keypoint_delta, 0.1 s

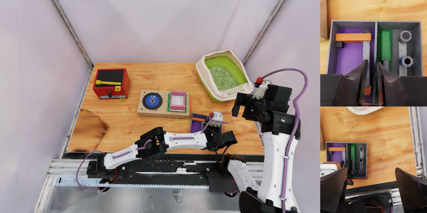R 365 597 320, 13 71 69, 98 0 -19, 86. L 247 805 326, 14 53 83, 98 4 -19, 18. Camera 854, -1 86 50, 100 2 0

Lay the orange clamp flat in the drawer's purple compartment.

R500500500496500501504500499 L503509498503503496504504497
